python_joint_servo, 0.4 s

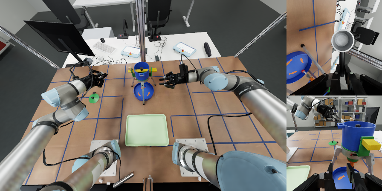R joints 73 -86 109 -80 -23 -126, 512 -128 309, 7 94 -34, 100 -8 0, 32. L joints -65 -81 -131 -10 45 -80, 569 282 352, 78 -40 -47, 55 12 82, 12. Camera 182 -19 813, 41 4 -91, -2 -100 -5
right.servo_j([1.279, -1.508, 1.907, -1.390, -0.395, -2.192])
right.gripper.move(0.032)
left.servo_j([-1.137, -1.410, -2.279, -0.169, 0.790, -1.396])
left.gripper.move(0.012)

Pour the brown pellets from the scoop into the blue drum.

left.servo_j([-0.895, -1.275, -2.351, -0.802, 1.020, -0.396])
left.gripper.move(0.000)
